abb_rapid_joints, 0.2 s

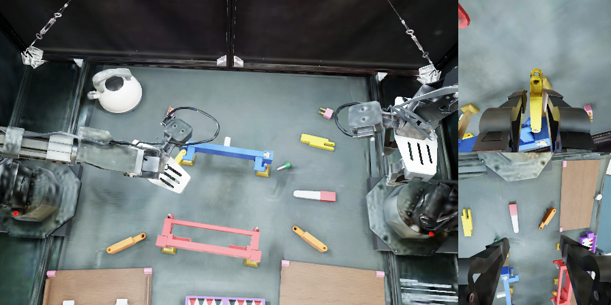R joints -33 -35 20 15 107 -21, 32 -311 299, -22 6 -97, -97 11 23, 57. L joints 3 -1 30 15 53 -64, 57 129 107, 22 -15 -96, 53 85 -1, 18. Camera -184 -12 924, 35 0 -94, 4 -100 1
T_ROB_R: MoveAbsJ [-33.0,-34.5,20.5,15.0,106.9,-21.1], vmax, fine, tool0;
T_ROB_R: g_MoveTo 57.2;
T_ROB_L: MoveAbsJ [3.0,-1.4,30.2,14.8,52.8,-63.8], vmax, fine, tool0;
T_ROB_L: g_MoveTo 18.1;

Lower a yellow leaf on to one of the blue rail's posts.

T_ROB_R: g_MoveTo 58.3;
T_ROB_L: MoveAbsJ [1.2,2.1,26.2,16.6,56.7,-76.0], vmax, fine, tool0;
T_ROB_L: g_MoveTo 17.8;
